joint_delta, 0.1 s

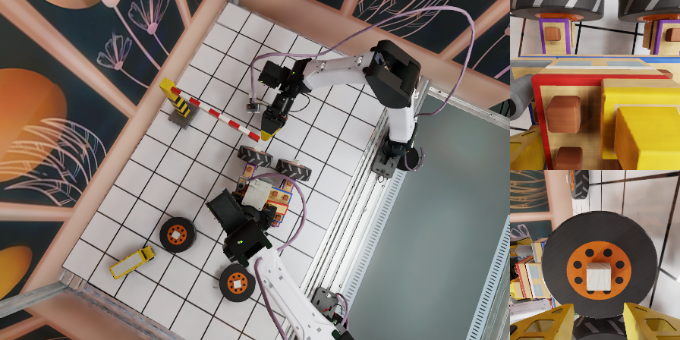R joints 3 120 77 -33 -71 13, 390 -123 99, 1 95 -32, 1 -32 -95, 36. L joints -26 103 88 -59 23 54, 328 77 158, 6 -46 -88, -99 -13 0, 63. Camera 302 123 924, 8 -16 -98, -89 -46 0

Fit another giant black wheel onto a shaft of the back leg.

R488501522445505444501 L452562593434430468488
